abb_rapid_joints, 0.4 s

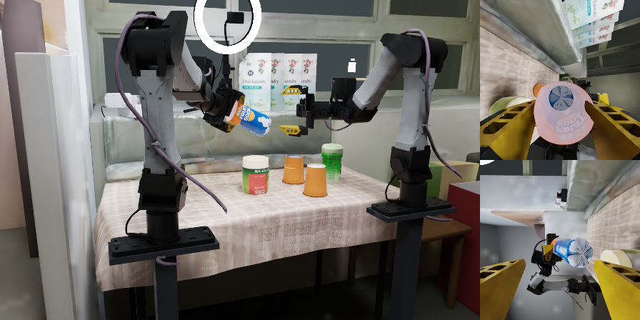R joints 8 88 35 52 -58 88, 344 -117 236, 40 92 0, 2 -1 -100, 94. L joints -29 83 50 12 24 -66, 348 39 232, 55 -77 -32, -3 -41 91, 63. Camera -745 411 353, 92 -33 -22, -33 -94 0
T_ROB_R: MoveAbsJ [8.0,87.7,35.0,52.2,-58.1,88.1], vmax, fine, tool0;
T_ROB_R: g_MoveTo 93.6;
T_ROB_L: MoveAbsJ [-29.1,82.8,49.7,12.4,24.0,-66.4], vmax, fine, tool0;
T_ROB_L: g_MoveTo 62.9;

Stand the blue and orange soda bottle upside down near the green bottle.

T_ROB_R: MoveAbsJ [11.8,90.2,35.9,52.4,-53.2,89.2], vmax, fine, tool0;
T_ROB_L: MoveAbsJ [-26.7,82.5,43.1,26.2,29.3,-75.9], vmax, fine, tool0;
T_ROB_L: g_MoveTo 60.6;
